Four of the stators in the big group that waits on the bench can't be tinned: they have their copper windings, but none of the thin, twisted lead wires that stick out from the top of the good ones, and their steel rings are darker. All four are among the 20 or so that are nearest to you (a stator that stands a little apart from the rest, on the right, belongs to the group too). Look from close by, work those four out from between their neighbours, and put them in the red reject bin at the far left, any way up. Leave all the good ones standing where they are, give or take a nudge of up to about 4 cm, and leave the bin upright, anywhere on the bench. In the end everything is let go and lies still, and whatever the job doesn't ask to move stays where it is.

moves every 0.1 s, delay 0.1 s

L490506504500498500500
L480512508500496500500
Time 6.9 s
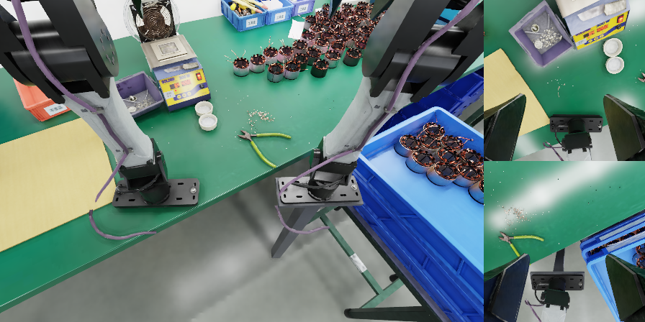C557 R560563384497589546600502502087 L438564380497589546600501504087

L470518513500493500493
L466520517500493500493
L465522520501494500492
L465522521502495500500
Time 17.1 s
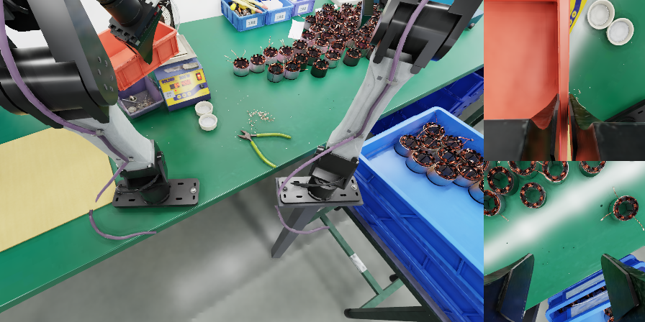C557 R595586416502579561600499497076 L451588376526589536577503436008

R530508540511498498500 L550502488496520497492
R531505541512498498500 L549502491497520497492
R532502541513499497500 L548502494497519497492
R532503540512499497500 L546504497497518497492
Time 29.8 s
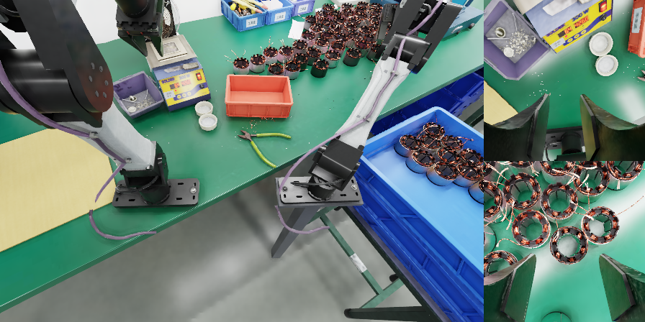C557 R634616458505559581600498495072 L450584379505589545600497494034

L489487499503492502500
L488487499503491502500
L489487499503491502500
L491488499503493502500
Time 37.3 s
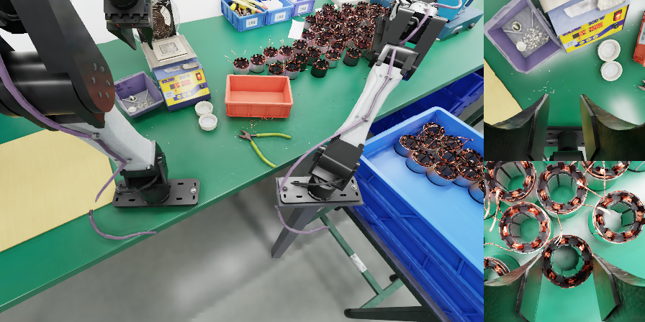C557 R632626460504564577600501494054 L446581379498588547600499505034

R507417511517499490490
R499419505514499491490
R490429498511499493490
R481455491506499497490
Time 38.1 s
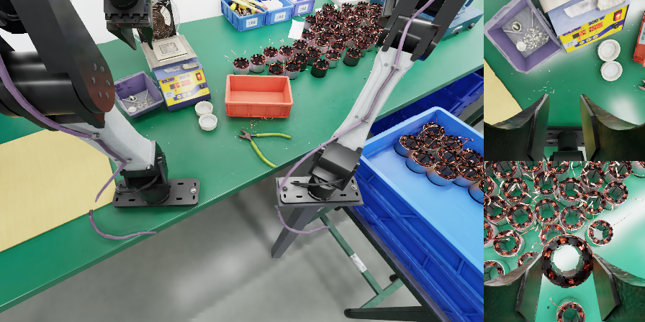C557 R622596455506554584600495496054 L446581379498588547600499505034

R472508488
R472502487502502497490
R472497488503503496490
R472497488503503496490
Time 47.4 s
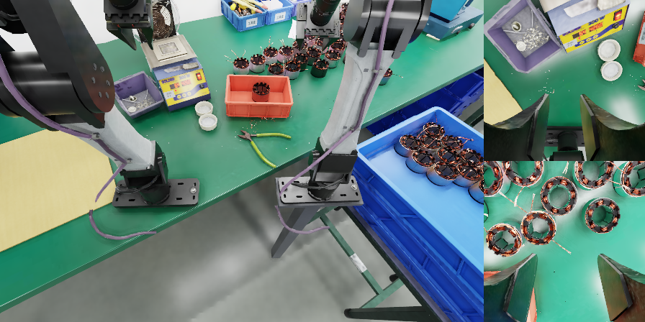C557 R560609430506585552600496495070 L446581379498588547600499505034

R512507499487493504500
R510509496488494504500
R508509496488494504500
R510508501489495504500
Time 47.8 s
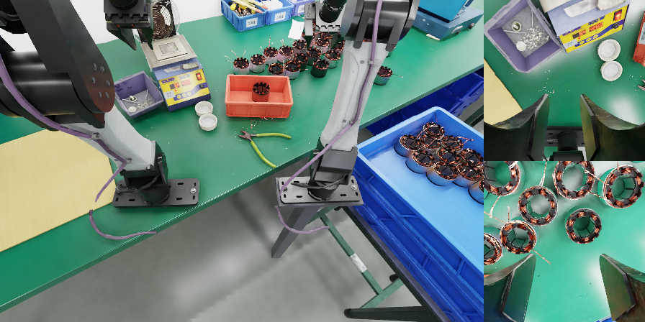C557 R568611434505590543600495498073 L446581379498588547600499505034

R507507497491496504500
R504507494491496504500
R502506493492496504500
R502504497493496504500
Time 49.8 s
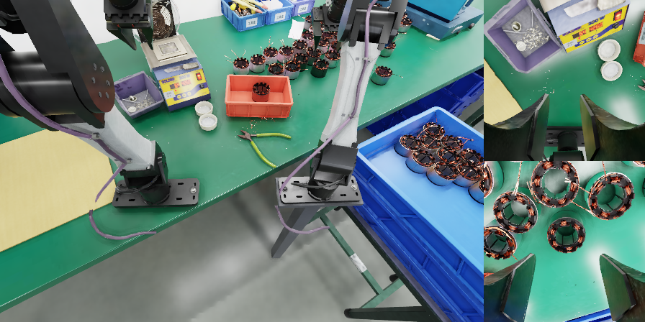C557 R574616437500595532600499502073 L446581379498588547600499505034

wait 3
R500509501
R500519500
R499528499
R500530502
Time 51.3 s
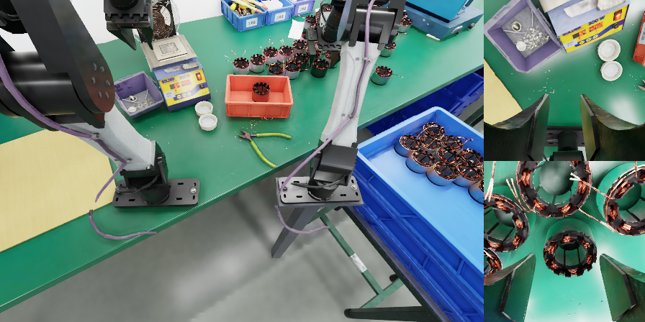C557 R574630435500596529600500502073 L446581379498588547600499505034

R501505505
R500505504
R500505504
R500505503
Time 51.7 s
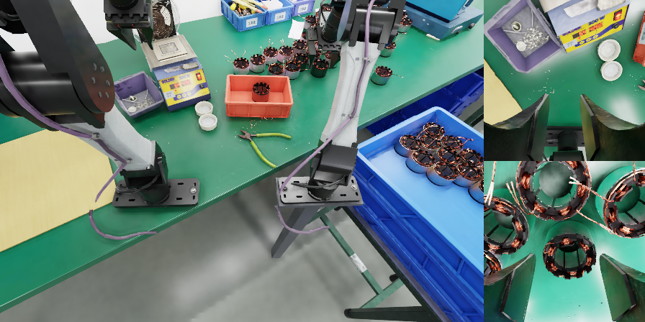C557 R574630436500595530600499502073 L446581379498588547600499505034

R500504502501500499460
R500503501501500500460
R500500502501500499460
R500500501501500500460
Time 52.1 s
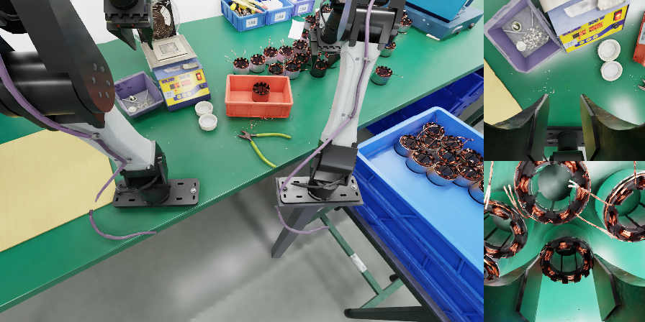C557 R574631436500595531600499502054 L446581379498588547600499505034

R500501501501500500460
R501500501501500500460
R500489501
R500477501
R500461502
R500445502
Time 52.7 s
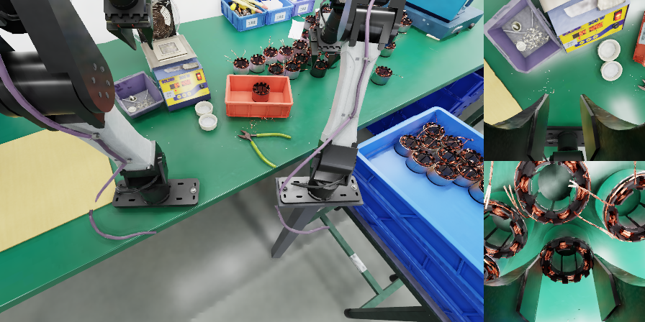C557 R574630436500595530600499502054 L446581379498588547600499505034

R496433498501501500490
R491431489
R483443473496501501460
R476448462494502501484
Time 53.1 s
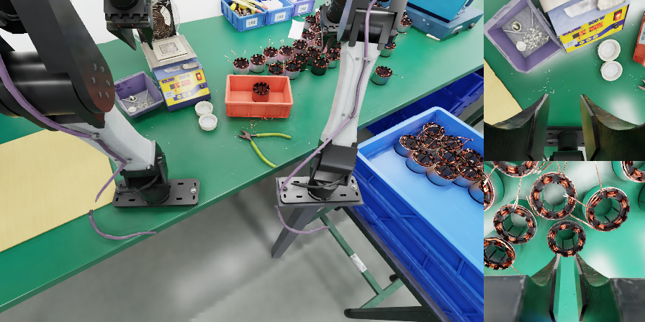C557 R575616440501593536600498502011 L446581379498588547600499505034

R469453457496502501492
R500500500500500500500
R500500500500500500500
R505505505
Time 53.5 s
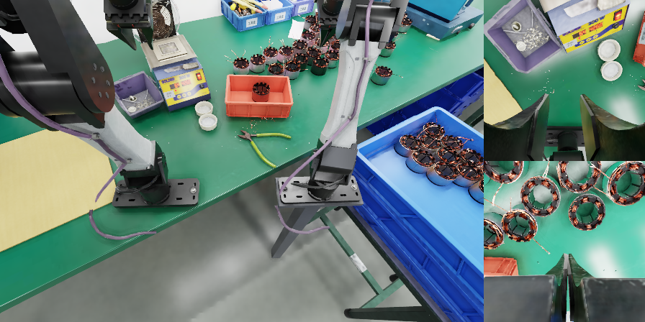C557 R568611435499594533600500504000 L446581379498588547600499505034

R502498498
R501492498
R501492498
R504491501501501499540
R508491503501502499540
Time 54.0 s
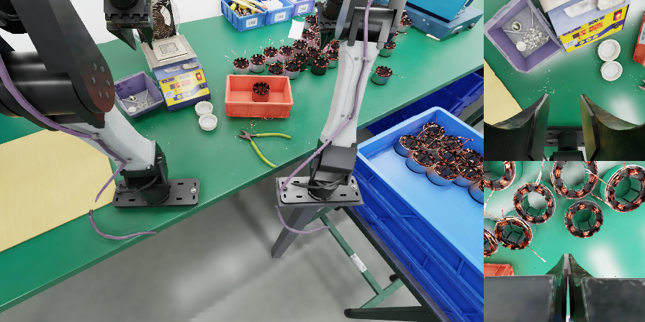C557 R569613435499595532600500503011 L446581379498588547600499505034

R512494506501503499540
R516498508500505499534
R516506505498505500528
R515510503497505500513
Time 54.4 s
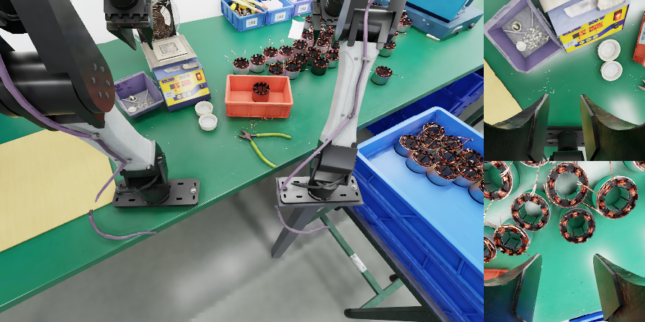C557 R572612439500594535600499501071 L446581379498588547600499505034

R511517499497504500500
R508521498498503500500
R506525498
R505525500
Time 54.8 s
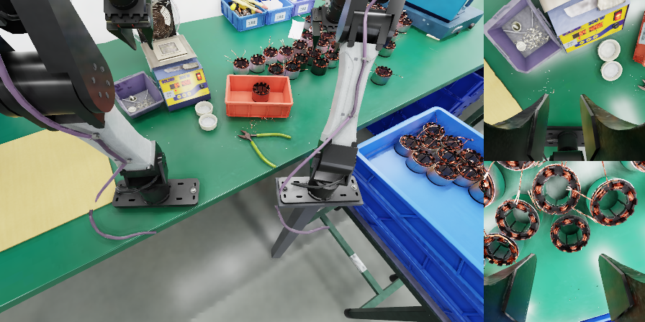C557 R574620438500595531600500500071 L446581379498588547600499505034

R505514503502502499500
R506510505503502499500
R506509504503502499500
R505508503502502499500
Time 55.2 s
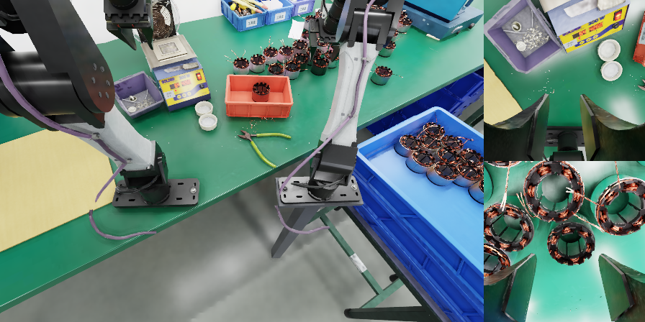C557 R574626438500595531600500500071 L446581379498588547600499505034

R505504502502502499500
R505502503502502499500
R504504501
R504505500
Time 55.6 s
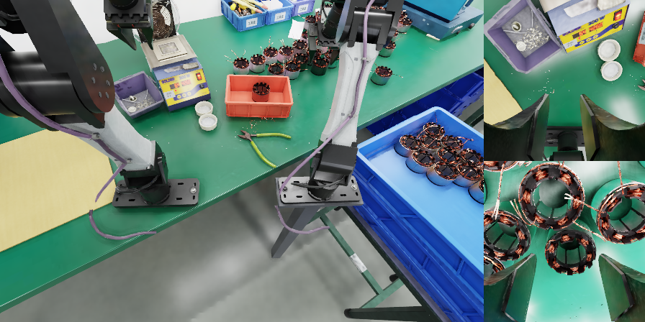C557 R574629439500595532600500500071 L446581379498588547600499505034

R504504500
R504502500
R504502501
R504502499
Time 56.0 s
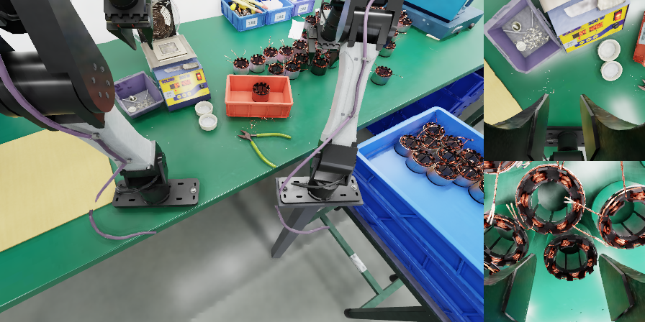C557 R574631439500595533600500500071 L446581379498588547600499505034

R504501499
R504500499
R504499498
R504499498499502500460
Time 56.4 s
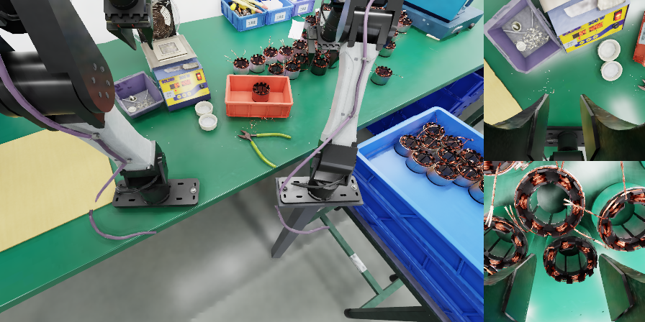C557 R574631439500594533600500500071 L446581379498588547600499505034

R503499498499502500460
R503499498499502500460
R502499498499502500460
R501499498499501500460
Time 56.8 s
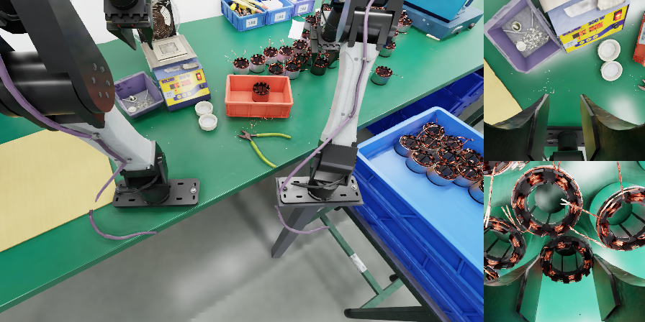C557 R575631439501594533600499499054 L446581379498588547600499505034

R501499498499501500460
R501499498
R501499498
R501499498
hold
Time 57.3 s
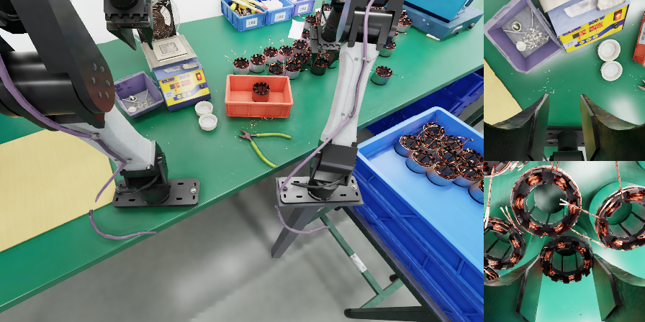C557 R575631439501594533600500498054 L446581379498588547600499505034

hold
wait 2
R500495500
R500491501
R500478503
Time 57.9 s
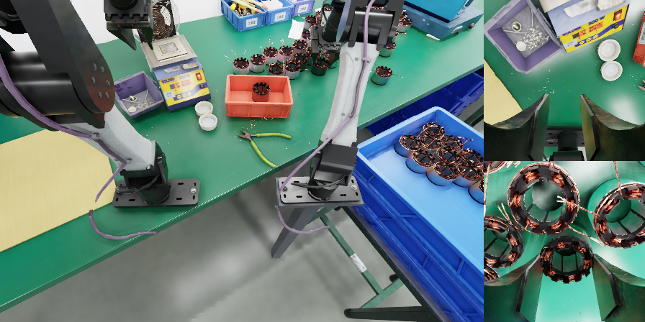C557 R575631438501595531600500497054 L446581379498588547600499505034

R500465505503500500490
R498449505505499499490
R496439502506499499490
R489434493504499499490
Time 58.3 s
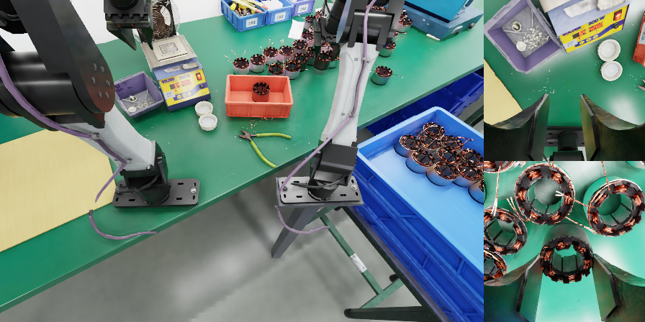C557 R576622439501595531600499497054 L446581379498588547600499505034

R483430485504499500490
R475437476503499500490
R469441471504499500490
R463450470505499499490
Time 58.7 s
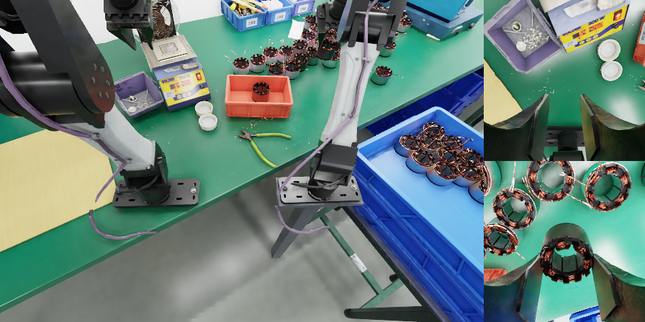C557 R573610434501596529600500496054 L446581379498588547600499505034

R462462470506498499490
R463473470505499500490
R466479474506500500490
R468479479509500499490
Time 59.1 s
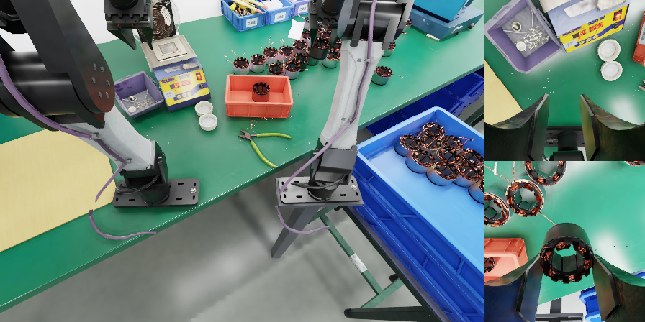C557 R563606422501597525600500498054 L446581379498588547600499505034

R467478481511500499490
R467476482512500499490
R466477483512500499490
R467479482512500500490
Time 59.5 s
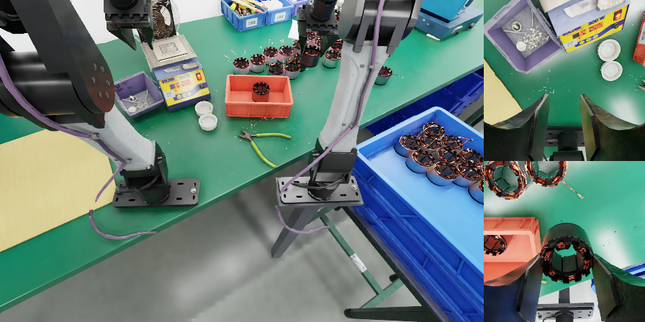C557 R554605412501597523600499498054 L446581379498588547600499505034

R467482481511501500490
R467483479510501500490
R467483480510501500490
R467485479510501501490
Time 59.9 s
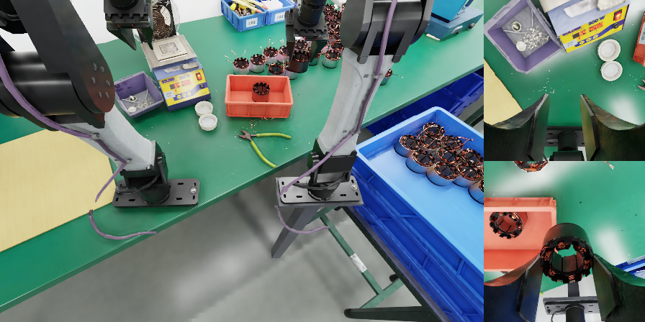C557 R542603402502597524600498499054 L446581379498588547600499505034

R468487479510501501490
R472492481510501501490
R475496485510502501490
R480498490509502502490
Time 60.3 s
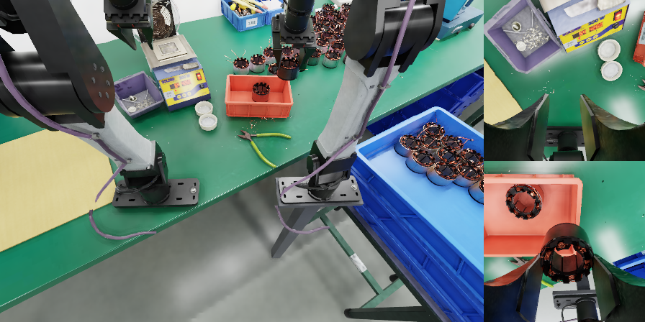C557 R534604393503597524600497499054 L446581379498588547600499505034

R484499495510502502490
R486499499510501502490
R488497500510500502490
R488496502510500502490
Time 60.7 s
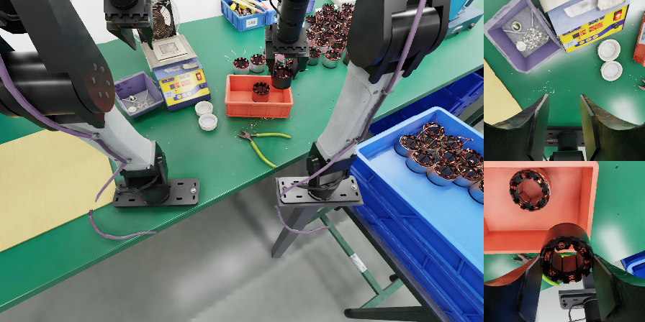C557 R531607389503597523600497498054 L446581379498588547600499505034

R489495502510500502490
R491493503510500502490
R491494502510499502490
R491494502510499502490
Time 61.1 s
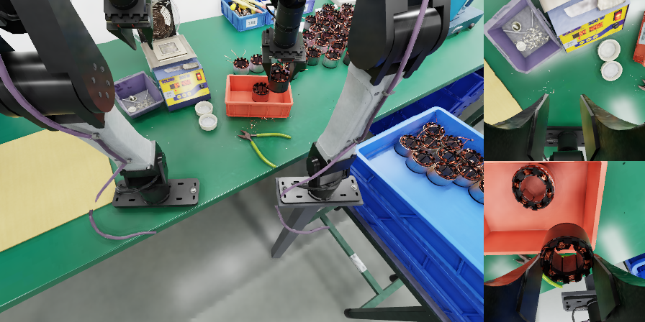C557 R529609388504597524600497497054 L446581379498588547600499505034

R490495501509499502490
R491493503509499503490
R493491505509499503490
R494490505509499503490
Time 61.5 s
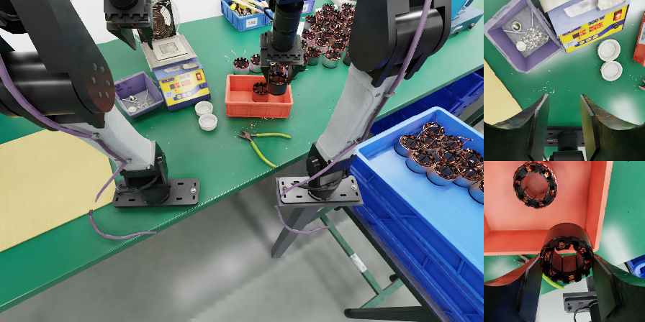C557 R528610387504597524600497497054 L446581379498588547600499505034

R494490505509499502490
R494490505509499502490
R495490505509499502490
R495491505508499502490
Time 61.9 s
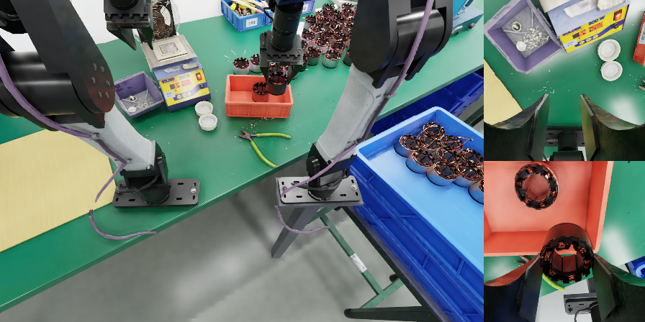C557 R528609387503596527600497497054 L446581379498588547600499505034

R497494504506499502490
R498498503
R499501502
hold
